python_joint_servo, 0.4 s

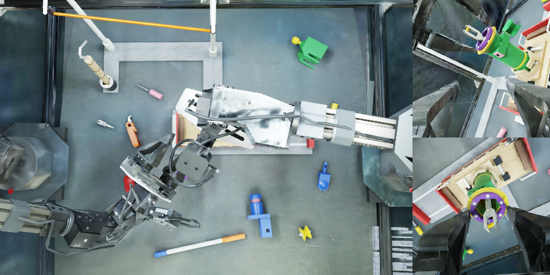R joints -10 22 -25 -1 92 -70, 86 -12 193, 1 -2 -100, 48 88 -1, 45. L joints -27 11 44 100 78 -90, 40 74 172, 75 -66 -4, -40 -40 -82, 57. Camera -3 4 857, 8 2 -100, 1 -100 -2
right.servo_j([-0.180, 0.392, -0.428, -0.014, 1.609, -1.223])
right.gripper.move(0.045)
left.servo_j([-0.467, 0.193, 0.764, 1.747, 1.369, -1.578])
left.gripper.move(0.057)

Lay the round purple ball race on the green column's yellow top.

right.servo_j([-0.180, 0.394, -0.430, -0.014, 1.610, -1.223])
right.gripper.move(0.057)
left.gripper.move(0.058)
